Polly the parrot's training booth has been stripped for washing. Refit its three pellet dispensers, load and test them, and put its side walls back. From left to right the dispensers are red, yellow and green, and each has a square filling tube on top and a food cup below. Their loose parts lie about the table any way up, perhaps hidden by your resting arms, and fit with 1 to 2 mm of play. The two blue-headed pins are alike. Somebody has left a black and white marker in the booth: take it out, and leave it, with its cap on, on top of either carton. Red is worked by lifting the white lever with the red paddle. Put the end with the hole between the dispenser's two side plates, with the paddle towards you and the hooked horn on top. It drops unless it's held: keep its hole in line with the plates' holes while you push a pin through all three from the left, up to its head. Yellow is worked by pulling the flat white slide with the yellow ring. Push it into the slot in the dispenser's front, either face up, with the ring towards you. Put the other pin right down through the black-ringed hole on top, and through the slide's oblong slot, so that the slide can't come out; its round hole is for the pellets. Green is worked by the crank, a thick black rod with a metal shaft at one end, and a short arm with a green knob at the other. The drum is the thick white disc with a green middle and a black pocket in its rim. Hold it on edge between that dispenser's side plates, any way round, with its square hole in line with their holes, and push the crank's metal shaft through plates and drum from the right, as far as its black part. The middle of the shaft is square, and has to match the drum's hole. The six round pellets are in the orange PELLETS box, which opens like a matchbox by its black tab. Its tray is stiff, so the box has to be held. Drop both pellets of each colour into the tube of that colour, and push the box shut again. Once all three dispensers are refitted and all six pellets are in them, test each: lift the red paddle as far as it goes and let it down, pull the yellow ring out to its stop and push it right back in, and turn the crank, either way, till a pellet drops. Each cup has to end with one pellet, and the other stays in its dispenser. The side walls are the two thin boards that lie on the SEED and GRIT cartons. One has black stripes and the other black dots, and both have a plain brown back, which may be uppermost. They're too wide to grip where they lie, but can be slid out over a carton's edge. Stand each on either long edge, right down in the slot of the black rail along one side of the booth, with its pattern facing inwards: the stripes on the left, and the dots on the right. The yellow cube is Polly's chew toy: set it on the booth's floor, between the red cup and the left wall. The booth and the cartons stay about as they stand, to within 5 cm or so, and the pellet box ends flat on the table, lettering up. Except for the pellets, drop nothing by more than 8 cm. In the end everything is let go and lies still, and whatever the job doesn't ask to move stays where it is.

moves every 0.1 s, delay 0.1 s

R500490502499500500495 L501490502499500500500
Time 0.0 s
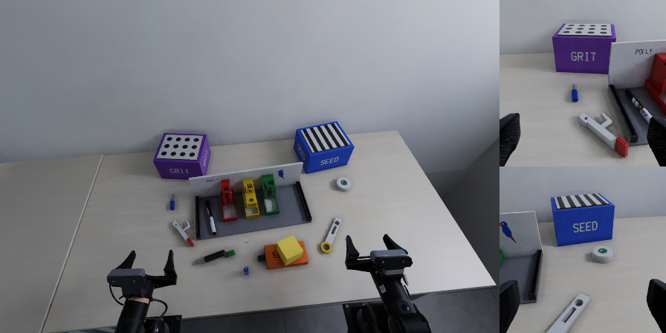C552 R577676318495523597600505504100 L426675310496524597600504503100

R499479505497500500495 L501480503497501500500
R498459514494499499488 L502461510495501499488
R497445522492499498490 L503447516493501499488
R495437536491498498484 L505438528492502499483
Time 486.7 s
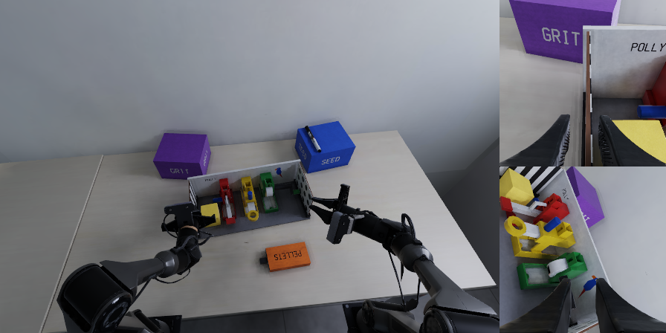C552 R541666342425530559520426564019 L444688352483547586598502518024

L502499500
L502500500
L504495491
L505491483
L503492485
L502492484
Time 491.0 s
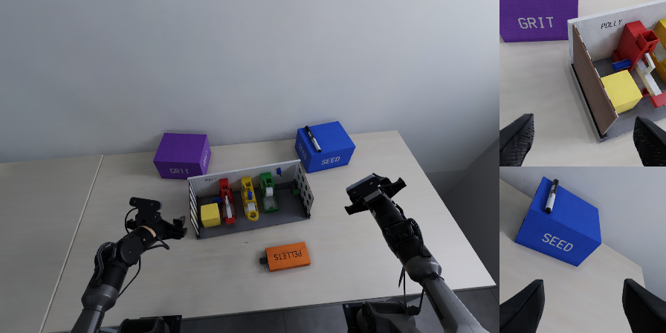C552 R582663354503546589587454520064 L435670334514569571598499482079

R481521473480506526509 L488498495497498503500
R469518472481501526510 L492497498
R462514472483498525507 L495496500
R466506478487497519506 L497495501
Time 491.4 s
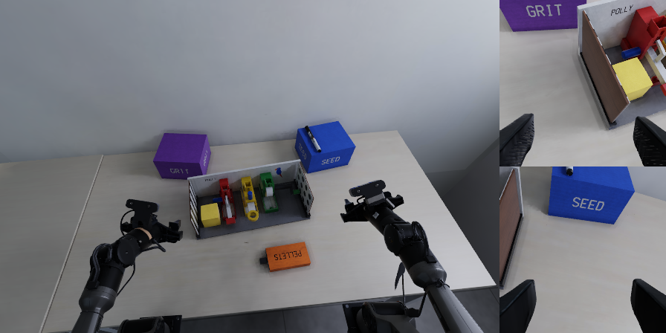C552 R575671343493566575597486521078 L433670333511571569598501482079

R472501484491496514500 L498495501
R480498491495496509500 L498496501
R484496494498497507500 L498496502
R490495498500497504500 L498496502
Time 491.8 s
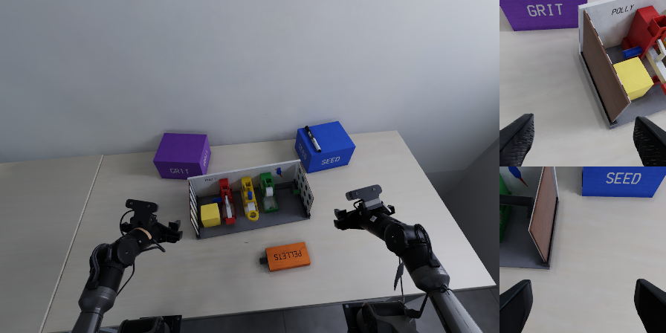C552 R569673338483572568597501524080 L433670333511571569598501483079

R494495500 L498496502
R496495502 L498496502
R497495502 L498496502
R498495502 L498497501
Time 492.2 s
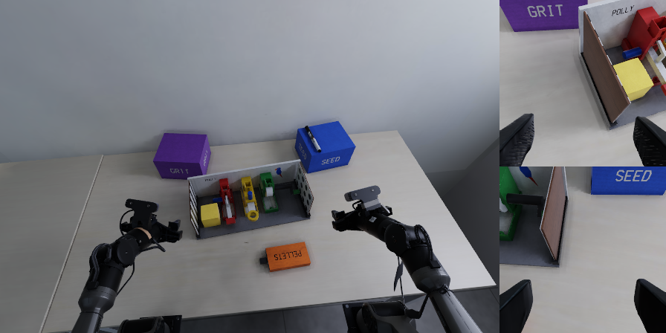C552 R567673337480572567597503525080 L433670333511571570599501483079

R498495502 L499499500
R499495502
R499495502
R498495502
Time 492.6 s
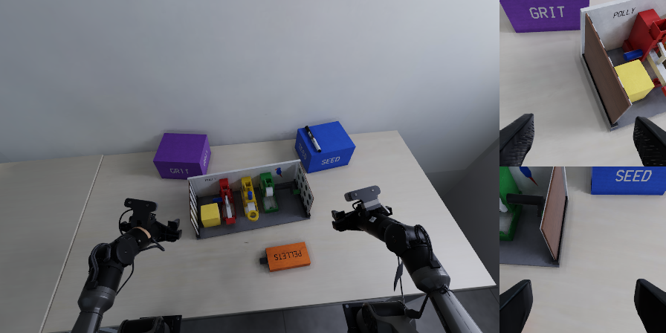C552 R567673337480572567597503525080 L432669333511571570599501484079

R498495502
R498495502
R499495502
R499495502
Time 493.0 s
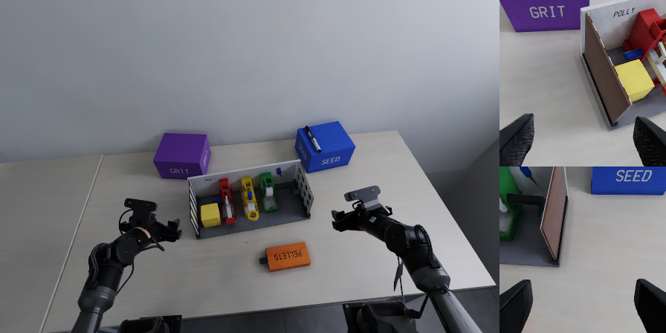C552 R567673337480572567597503525080 L432670333511571570599501484079

R499495502
R498495502
R498495502
R498495502
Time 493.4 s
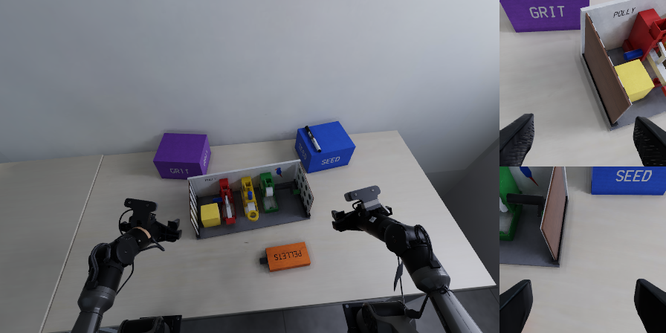C552 R567673337480572567597503525080 L432669333511571570599501484079

R499495502
R499495502
R499495502
R498495502
